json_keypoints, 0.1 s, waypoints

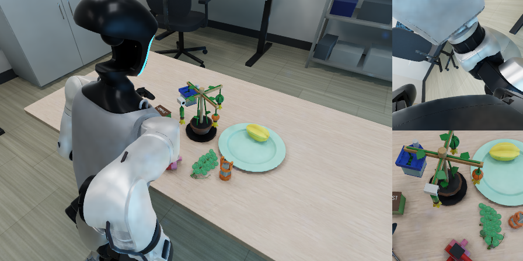R -146 -148 108, -21 91 -35, 54 -19 -82, 95, tips -40 25 131, -44 135 125, -59 42 53. L 236 214 111, 72 -58 -38, 69 62 37, 72, tips 30 43 119, 32 125 123, 54 44 49. Camera -220 -413 694, 55 48 -68, 66 -75 0
{"right": {"points": [-120.6, -257.0, 149.9, -177.4, -136.8, 155.3, -115.3, -158.2, 60.9], "thumb": [-39.9, 24.6, 130.9], "index": [-44.3, 135.2, 124.8], "middle": [-59.1, 42.1, 53.0]}, "left": {"points": [149.3, 283.0, 156.7, 267.9, 242.1, 128.5, 204.1, 185.0, 94.1], "thumb": [29.8, 42.7, 118.9], "index": [32.0, 125.3, 122.8], "middle": [54.4, 44.2, 48.6]}}

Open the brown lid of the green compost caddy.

{"right": {"points": [-121.1, -257.5, 149.2, -177.7, -137.2, 154.9, -115.8, -158.5, 60.4]}, "left": {"points": [138.6, 283.2, 136.0, 259.6, 264.6, 100.5, 208.6, 212.0, 56.8], "thumb": [29.4, 44.9, 119.1], "index": [31.6, 123.2, 122.9]}}
